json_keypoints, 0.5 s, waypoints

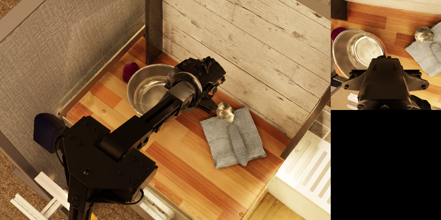R 339 48 73, -3 23 -97, 17 -96 -23, 4. Camera 29 -156 843, 33 26 -91, 63 -78 0
{"arm": {"points": [342.5, 20.4, 189.5, 337.1, 59.2, 75.5, 341.3, 36.0, 70.0]}}

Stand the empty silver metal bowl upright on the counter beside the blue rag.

{"arm": {"points": [372.5, -0.6, 174.5, 367.6, 34.9, 59.6, 371.2, 15.7, 55.2]}}
